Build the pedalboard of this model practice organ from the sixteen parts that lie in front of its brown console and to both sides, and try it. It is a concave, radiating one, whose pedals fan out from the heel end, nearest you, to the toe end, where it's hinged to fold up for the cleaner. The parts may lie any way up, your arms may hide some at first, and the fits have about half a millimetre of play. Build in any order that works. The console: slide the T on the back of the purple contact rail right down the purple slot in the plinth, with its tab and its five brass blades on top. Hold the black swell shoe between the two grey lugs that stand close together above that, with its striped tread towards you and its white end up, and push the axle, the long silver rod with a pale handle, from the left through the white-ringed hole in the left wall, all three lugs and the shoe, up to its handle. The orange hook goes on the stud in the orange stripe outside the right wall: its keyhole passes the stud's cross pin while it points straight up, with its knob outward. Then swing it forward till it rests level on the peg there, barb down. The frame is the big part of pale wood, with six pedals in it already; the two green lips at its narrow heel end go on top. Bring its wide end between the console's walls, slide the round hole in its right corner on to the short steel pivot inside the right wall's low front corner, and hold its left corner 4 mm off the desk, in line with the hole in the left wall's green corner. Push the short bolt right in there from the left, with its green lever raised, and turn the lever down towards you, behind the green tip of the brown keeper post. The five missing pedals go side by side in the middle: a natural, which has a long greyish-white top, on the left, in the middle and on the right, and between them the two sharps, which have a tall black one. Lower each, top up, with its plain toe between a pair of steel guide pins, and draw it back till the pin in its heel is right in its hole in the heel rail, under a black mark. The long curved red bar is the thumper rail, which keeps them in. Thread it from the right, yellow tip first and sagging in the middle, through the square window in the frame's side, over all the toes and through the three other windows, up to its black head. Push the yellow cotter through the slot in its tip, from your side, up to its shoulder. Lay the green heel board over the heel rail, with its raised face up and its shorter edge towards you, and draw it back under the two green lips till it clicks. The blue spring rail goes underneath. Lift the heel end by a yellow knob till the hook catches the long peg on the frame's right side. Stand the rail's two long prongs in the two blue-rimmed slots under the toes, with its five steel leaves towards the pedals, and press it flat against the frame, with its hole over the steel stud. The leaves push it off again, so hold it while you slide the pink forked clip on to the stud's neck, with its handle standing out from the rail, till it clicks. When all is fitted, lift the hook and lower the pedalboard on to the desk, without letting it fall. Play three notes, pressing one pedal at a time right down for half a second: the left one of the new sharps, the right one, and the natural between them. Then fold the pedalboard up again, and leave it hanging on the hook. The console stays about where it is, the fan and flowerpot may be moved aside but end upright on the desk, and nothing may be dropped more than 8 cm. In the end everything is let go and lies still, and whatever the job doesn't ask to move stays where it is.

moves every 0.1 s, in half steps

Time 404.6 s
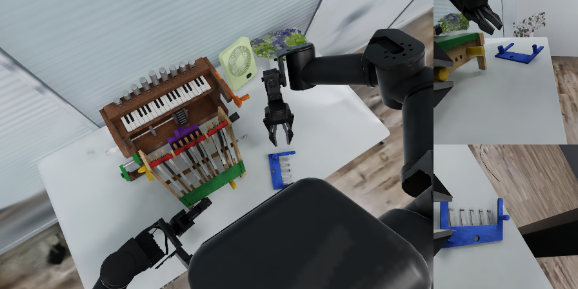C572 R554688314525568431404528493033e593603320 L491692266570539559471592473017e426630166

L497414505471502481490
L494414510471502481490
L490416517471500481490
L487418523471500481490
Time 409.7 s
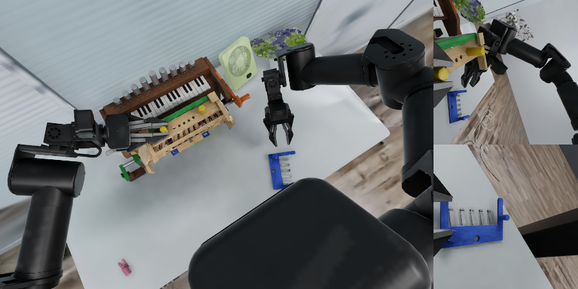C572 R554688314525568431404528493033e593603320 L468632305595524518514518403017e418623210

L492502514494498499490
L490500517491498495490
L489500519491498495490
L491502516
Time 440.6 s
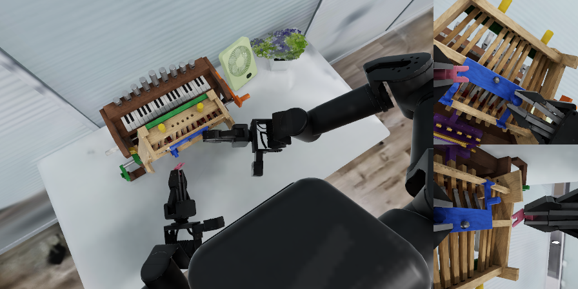C572 R488668313400497497503400492019e603606316 L469670287487488599545588516012e429636174

R496496507 L515504538528504527490
R496498507 L509502533529504526490
R497496505 L508502530528506523490
R497496505 L504502530517504514490
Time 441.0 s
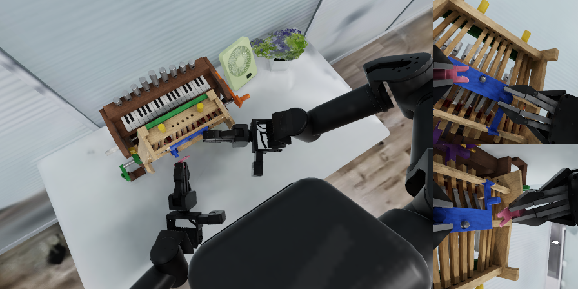C572 R488668313400497497503400492019e603606316 L471671293495468595531590532012e433641182

R496496507 L501500531506500506490
R496498507 L502494524505500503490
R497496505 L501496519
R497496505 L499498518
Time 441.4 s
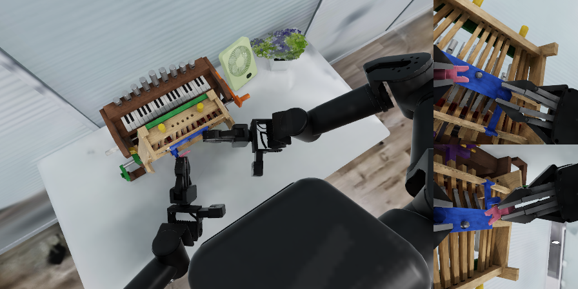C572 R488668313400497497503400492019e603606316 L472671297496466594530589534012e435643186

R496496507 L500496516503500502490
R496498507 L500496516
R497496505 L500496516
R497496505 L499496513
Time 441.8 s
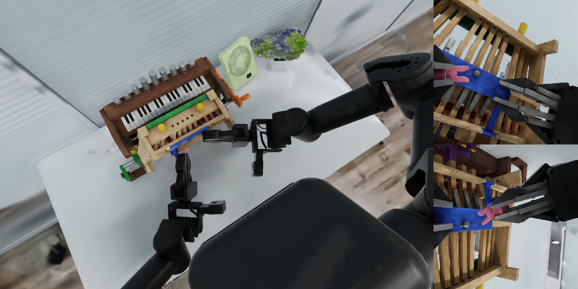C572 R488668313400497497503400492019e603606316 L472671300496465594529589535012e435643188

R496496507 L498498508
R496498507 L498498503
R497496505 L498498503
R497496505 L498498503
R496496507 L498498503
R496498507 L498498503
R497496505 L498498503
R497496505
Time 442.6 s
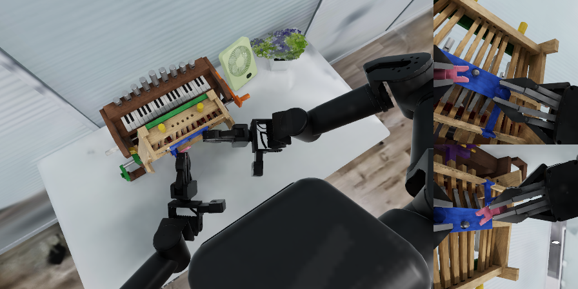C572 R488668313400497497503400492019e603606316 L472671300496465593529589535012e435643189

R496496507
R496498507
R497496505
R497496505
R496496507
R496498507 L494494510502500501490
R497496505 L491490520
R497496505 L490492522502500501490
R496496507 L493494517
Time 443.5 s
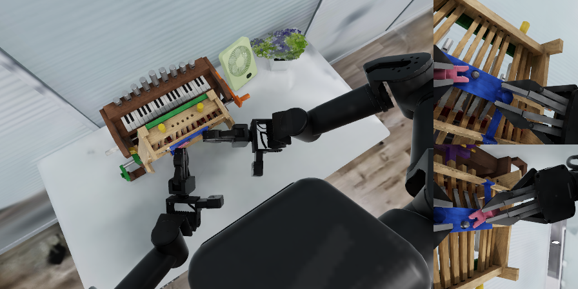C572 R488668313400497497503400492019e603606316 L471669304496463593528589536012e435643190

R496498507 L500496512
R497496505 L507494508
R497496505 L511494509
R497498505 L512492507
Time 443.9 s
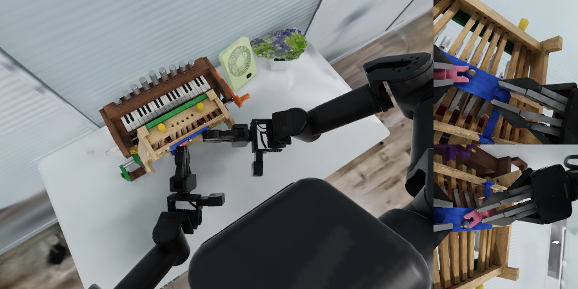C572 R488668313400497497503400492019e603606316 L472669305496464593528589536012e436644191

R496498507 L512488507
R497496505 L512488507
R497498505 L509492505
R497498505 L510490506
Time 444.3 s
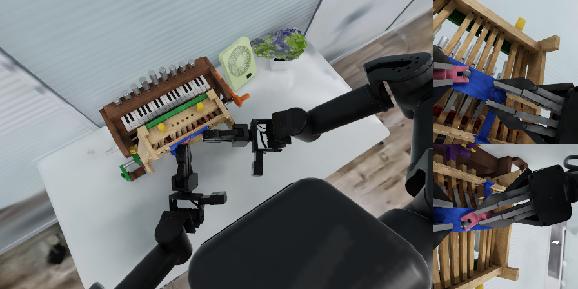C572 R488668313400497497503400492019e603606316 L473668306496464593528589536012e437644192

R497498505 L514490508
R497498505 L515490506
R498498503 L513492505
R498498503 L506496501
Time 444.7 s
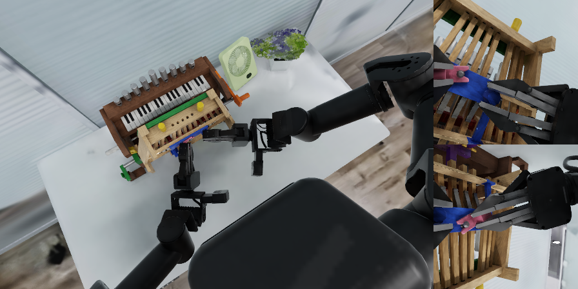C572 R488668313400497497503400492019e603606316 L475667307496464593528589536012e437644193

R496498502 L503498499
R496498502 L502498501
R498498503
R498498503
R496498502
R496498502
R498498503
R498498503
R496498502
R496498502
R498498503
R499498502500500500518 L501500498502500501514
R499498502500500500518 L500500500502500501510
R499498502500500500514 L500500500500500500507
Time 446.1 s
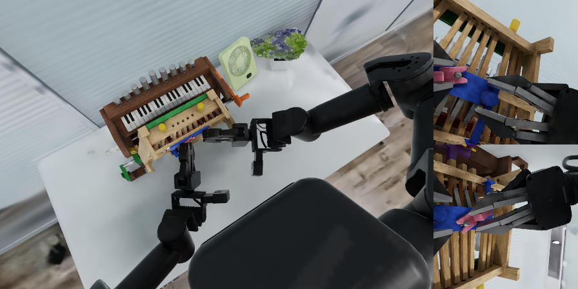C572 R488668313400497497503400492033e603606316 L475667307497463593528589537020e437644193

hold
hold
hold
hold
R521502491 L508508474499498502512
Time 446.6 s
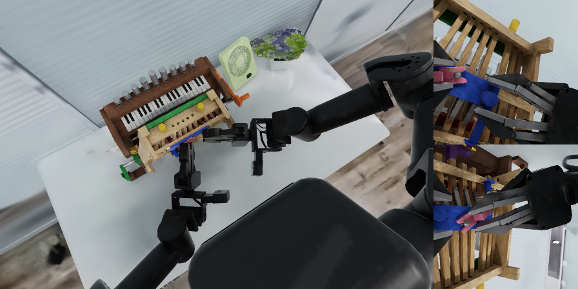C572 R489667314400497498503400492035e604606315 L475666306496463593528589537022e437645192

R544504479 L519514451500498500512
R557512468 L530522439498500499508
R558514462 L530522439
R541510473483500497500 L519486455490510494500
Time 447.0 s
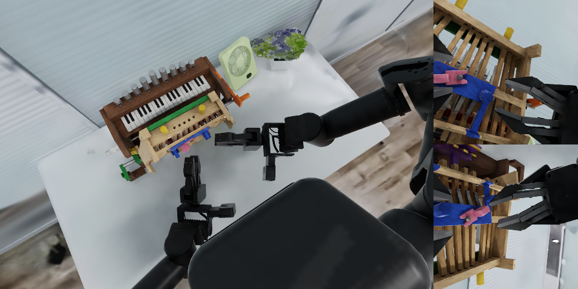C572 R497667310400496498504400491035e610604313 L480669297496463593527589537031e438645187

R525504484469500498500 L510452471480520491500
R513498489475498500500 L500444484486516492500
R512498495476500498500 L494442490486516492500
R515496495469500498500 L494438490482522492500
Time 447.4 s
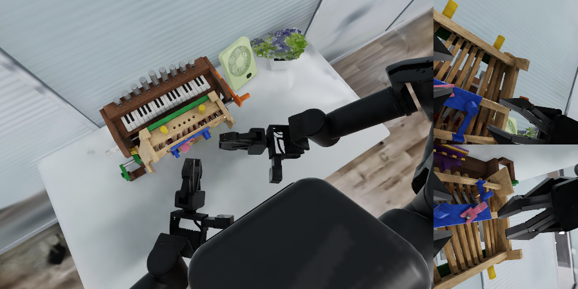C572 R501666308400496499503401514035e612603312 L482658292508478597538591517032e427635180

R513498494476498498500 L489442491487516495500
R513498498478500499500 L484440496487516495500e462450469
R516496500470500499500 L486434497483520490500e459438467
R515500497476500498500 L479444497488514493500
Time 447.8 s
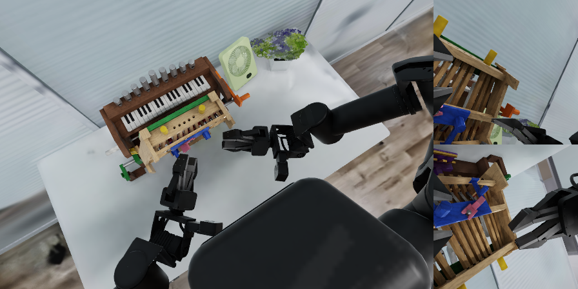C572 R503664309400496501504406533035e614601312 L479646292520489597545589501032e418624174

R516500500476500498500 L478444502487516495500
R519496499469498498500 L476438502482520492500
R516500500476498498500 L476440505489514496500
R517502503475500500500e512504491 L473442507489516496500
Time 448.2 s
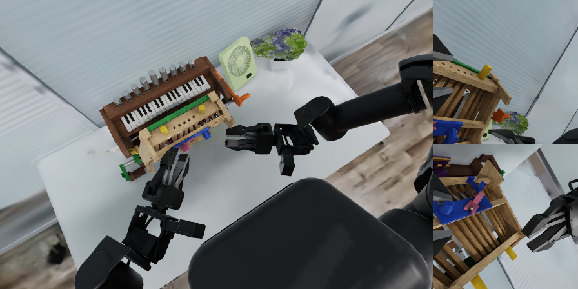C572 R506662310400496501504413550035e615600311 L476636292533500594550585483032e411611171

R520500502466500499500e513506489 L473438507482522492500
R518502501476500498500 L469446510490514497500
R518500501476500498500 L469448510489514496500
R522496506464500498500 L466448511478522490500
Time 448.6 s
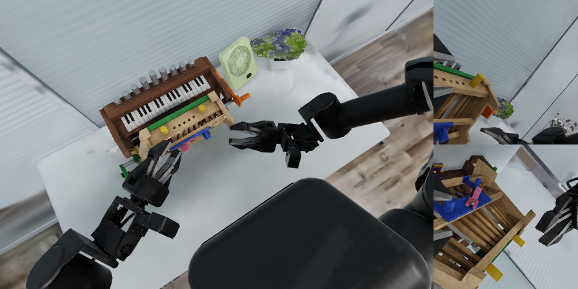C572 R509660312400497503504426567035e617601310 L472626293547510588552578464032e408602170

R518502501478500499500 L467456513490512497500
R519502504478500499500 L465460517490512497500
R522498506463498500500 L467460513478524490500
R526500510462500499500 L452450523480524491500
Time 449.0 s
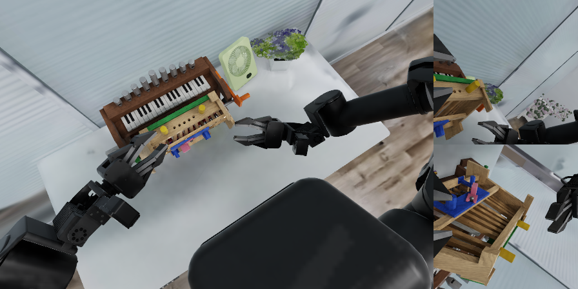C572 R512658314400497503505440580035e618601309 L467620294559517579550570448032e406597171

R526500510462500499500 L457456524480522491500
R526498510461500501500 L463466525480524491500
R525498512461500501500 L467472525481524489500
R526500510462500499500 L471486527479524488500
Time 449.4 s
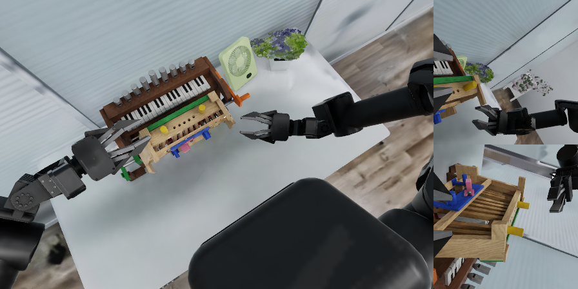C572 R516656318400497505506469595035e618601309 L459614298576525560541553426032e405600181

R526500510462500499500 L474496525477524487500e503534564
R525498512461500501500 L482510524477524487500e508538567
R524496511460500502500 L487522523477524487500
R522496510460500502500 L495540520476524486500
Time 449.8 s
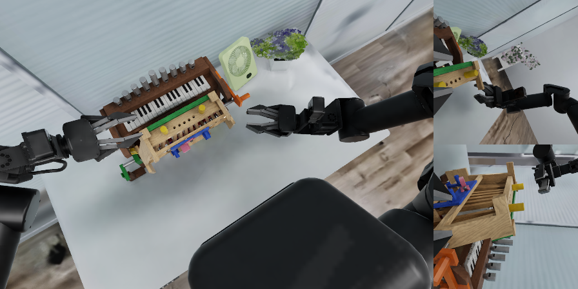C572 R521655323400498507507498600035e621599307 L456617301588527539528535411032e407607195

R522496510462500502500e523492483 L502548517475524488500
R519496511462500502500e527490481 L510560515476522489500
R520496514460500502500 L515564513479520488500
R518496513461500503500 L511540509488512493500
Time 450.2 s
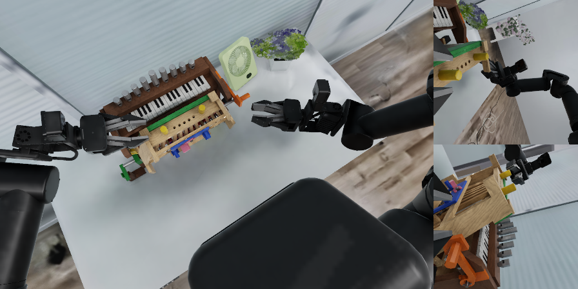C572 R525654327400498508507526596035e625596304 L457629303595525520516518403032e410612207

R515496513461502503500 L505514507
R515498511461502503500
R514498512461500503500
R513498514461500503500
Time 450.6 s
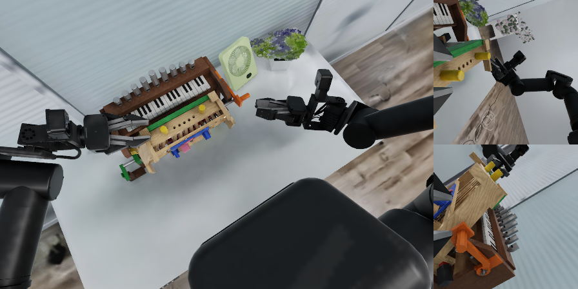C572 R528654331400499510508554584035e629593302 L458629303595525519515518403032e411613208

R510496515463502504500
R508498514463502504500
R506498513463500504500
R506500513463500504500
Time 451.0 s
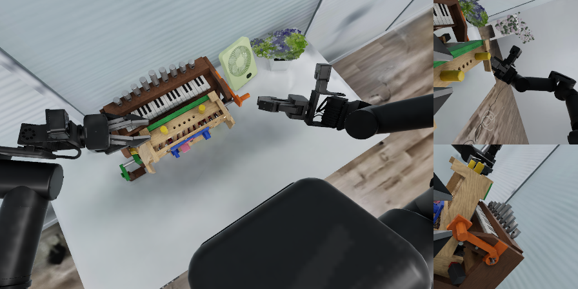C572 R529653335401499511507576565035e631591300 L458629304595525519515518403032e411613208

R505500512463500504500
R503504511463502504500
R504506514463502504500
R501508510464500503500
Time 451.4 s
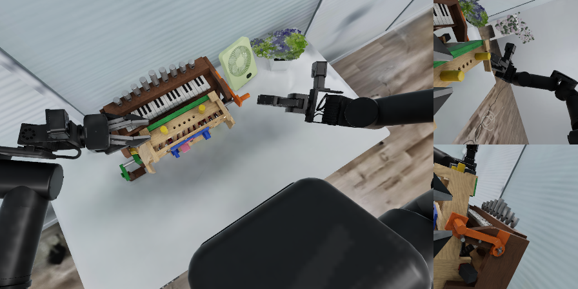C572 R530653337401499513504591541035e631590300 L458629304595525519515518403032e411613208

R499508511464500503500
R495510509463502504500
R494512506464502503500
R497510501478500502500
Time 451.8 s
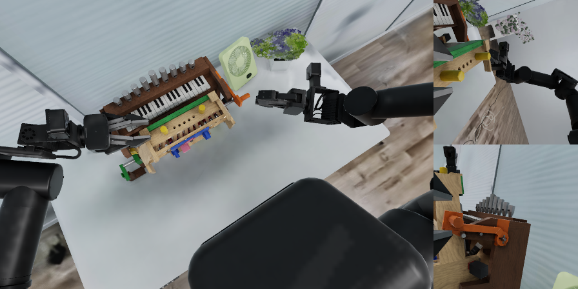C572 R529654339401499514502599517035e630590301 L458629304595525519515518403032e411613208

R497510501480500503500
R493514501473500503500
R495514501478500502500
R498510499490500501500
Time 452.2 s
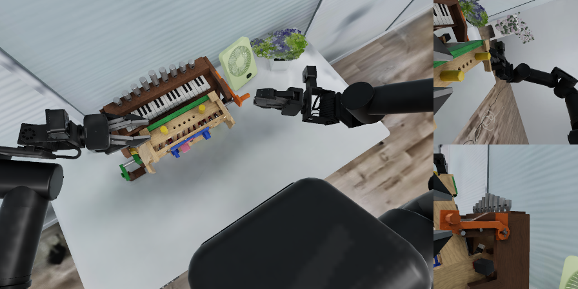C572 R527655340401499515499600501035e628590303 L458629304595525519515518403032e411613208

R502508497
R503508495
R503508495
R503508495
R502506497
R502506497
R502506497
R501506498
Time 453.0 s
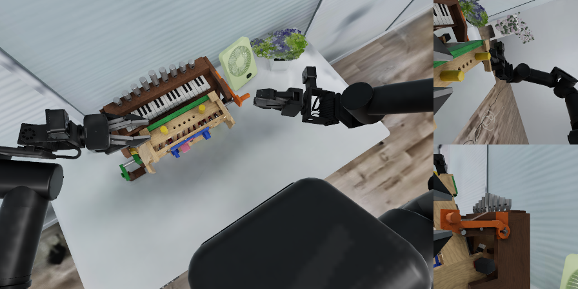C572 R528656340401499515499600500035e628590303 L458629304595525519515518403032e411613208

hold
hold
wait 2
L516502500
L530506501
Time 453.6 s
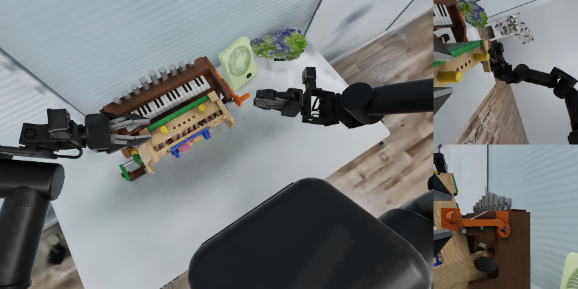C572 R528656340401499515499600500035e628590303 L459629304595525520515518403032e411613208

L532508500501500498500
L525508500
L521508500
L518506501
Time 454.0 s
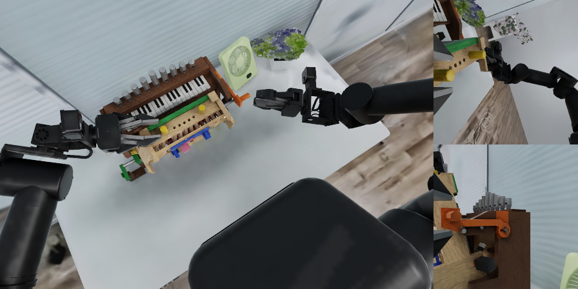C572 R528656340401499515499600500035e628590303 L464630304595524520516519403032e412614208

L516506500
L515506502
L515506502
L515506502
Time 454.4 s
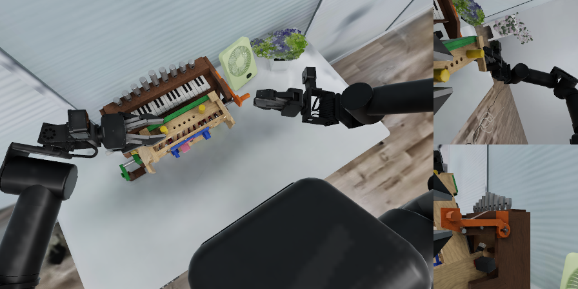C572 R528656340401499515499600500035e628590303 L467631305595524520516519403032e412615209

L512506500
L505504499
L503504499
hold
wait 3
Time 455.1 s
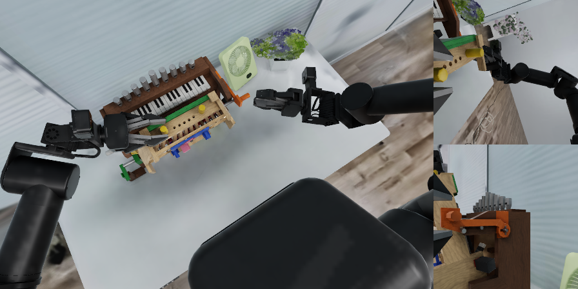C572 R528656340401499515499600500035e628590303 L468631305595524520516519403032e412615209

hold
hold
L500500500502500501468
L500500500502500501468
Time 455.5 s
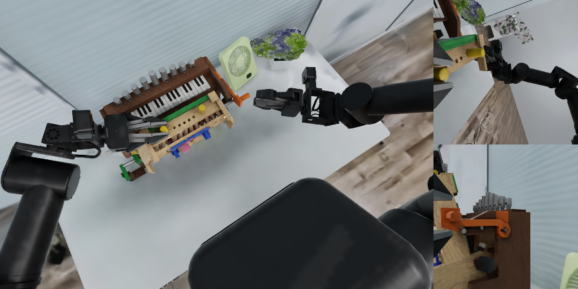C572 R528656340401499515499600500035e628590303 L468632305595524520516519403019e413615209

L500498500500500500481
L500498500500500500484
L500498500500500500484
L500498500500500500483
R480496503499500497491 L498498503
R459494507499500497491 L496496507497500498490
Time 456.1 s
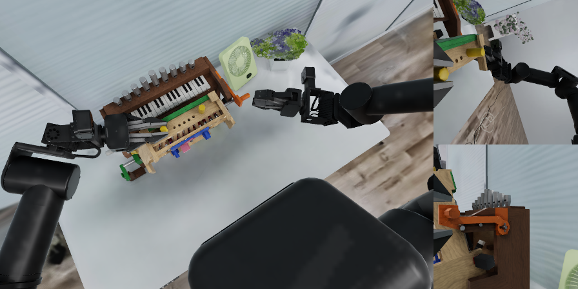C572 R526657341401501516501600500031e627591304 L468632305595524519515518403017e413615209

R447486509501498503494 L496496507
R445488508 L497498505
R466484508
R486478508
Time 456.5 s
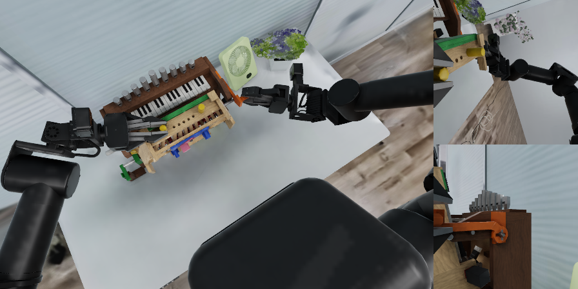C572 R517655342401500515500600500028e623591307 L467632305595524519515517403017e413615210

R493474508
R493474508
R495482504
R498490503
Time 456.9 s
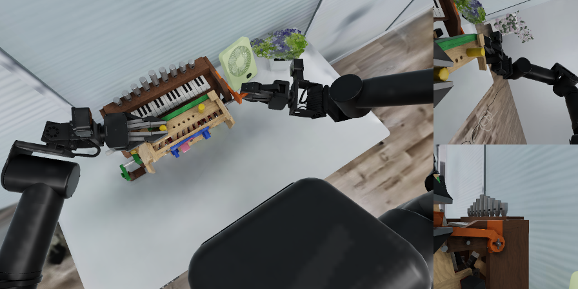C572 R517652343401500515500600500028e624590307 L467632305595524519515517403017e413615209

R498494499 L505502491507500504490
R498496499 L512506479512500507490
R500496500 L515508474514498508490
R499496502 L515510474512498507490
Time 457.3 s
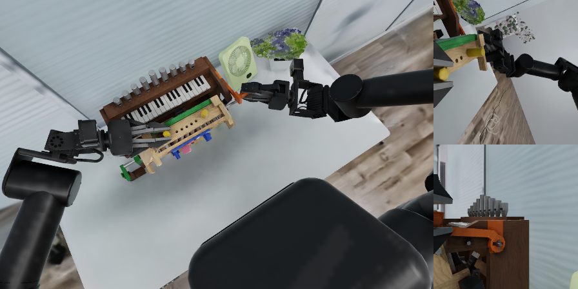C572 R517652343401500515500600500028e624590307 L470633301594527521515525404017e412615205

R499496502 L520514465517500510490
R498496499 L525520457521500512490
R498496499 L526524455521500512490
R499496502 L526526455521500512490
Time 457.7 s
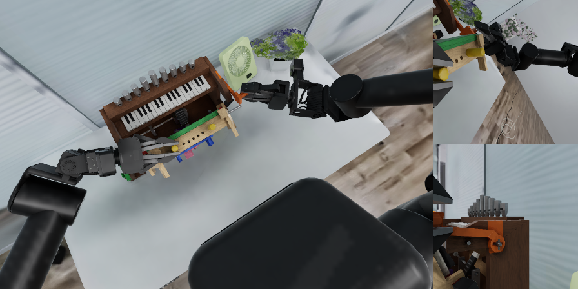C572 R517652343401500515500600500028e624590307 L475637293591532526511540409018e410615197

R499496502 L526532455523500513490
R498496499 L528536454524500514490
R500506496 L527540456524498514490e505510450
R503516495 L525542457524498514490e507510451
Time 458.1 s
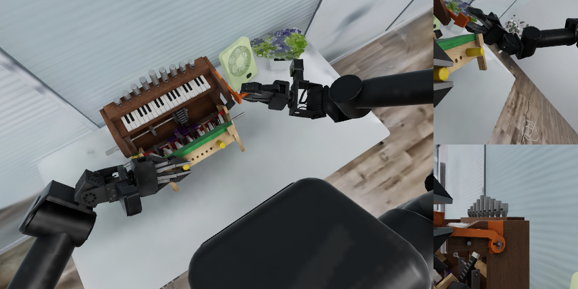C572 R517652343401499515499600500028e624591307 L481645284588537532505558419018e411616187

R505524491 L523544460524498514490
R505528491 L522546462524498514490
R527518490 L520548465524498514490
R547506490 L519550467524498514490
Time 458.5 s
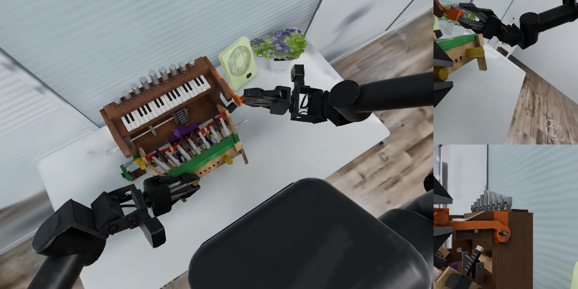C572 R520656341401499514499600500028e624591306 L486656276583540539498573431018e412616180

R559502494 L515552469524498514490
R557500493 L513552473524500514490
R557500493 L513554477524500514490
R558500496 L512554479524498514490
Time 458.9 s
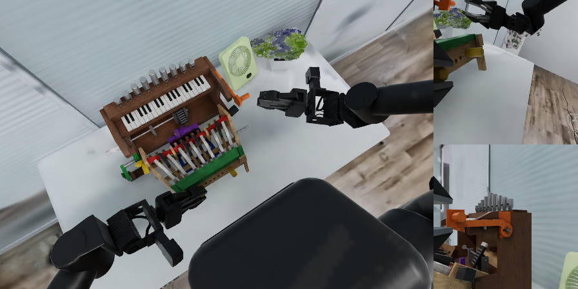C572 R530656339401499514500600500028e629590302 L489667271579541546489583445018e413618175

R535500499 L510556483524498514490
R511498501 L509556484524498514490
L507558488524498514490
L505558491523498513490
